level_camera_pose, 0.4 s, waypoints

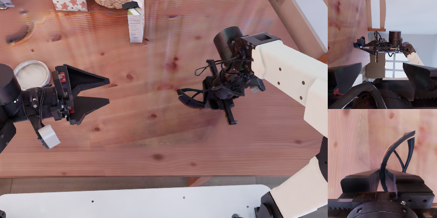R 164 648 290, -21 98 -5, -22 0 98, 8. L -81 513 251, 96 10 27, 10 -99 3, 86. Camera 725, 8 92 39, 100 -8 0
R541662322479598495478500598008 L480628313596510527510401503086

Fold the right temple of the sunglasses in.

R550669319498597475496524597000 L480628313596510527510401503088
